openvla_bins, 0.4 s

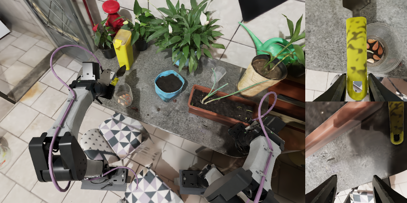R 383 156 723, 3 9 100, 61 79 -9, 45. L -216 -57 763, 10 -5 99, 95 31 -8, 27. Camera 832, 1 -46 -89

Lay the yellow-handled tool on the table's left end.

155 152 155 139 168 114 129 91 115 150 131 117 97 32
